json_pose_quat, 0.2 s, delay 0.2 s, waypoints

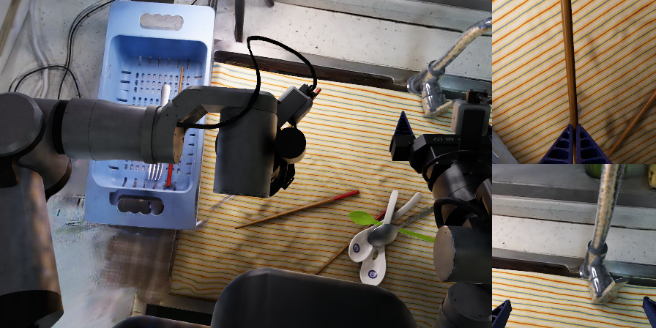R 436 -219 156, 81 13 -57, 16 -99 -1, 103. L 338 36 94, 18 -10 -98, -52 -86 -1, 5. Camera 133 29 1056, 20 3 -98, 16 -99 0
{"right": {"position": [0.436, -0.219, 0.156], "rotation": [0.041, -0.883, -0.067, -0.462], "gripper": 0.103}, "left": {"position": [0.338, 0.036, 0.094], "rotation": [0.025, 0.958, -0.267, 0.101], "gripper": 0.005}}

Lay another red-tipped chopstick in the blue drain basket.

{"left": {"position": [0.344, 0.090, 0.095], "rotation": [0.023, 0.969, -0.222, 0.100], "gripper": 0.000}}
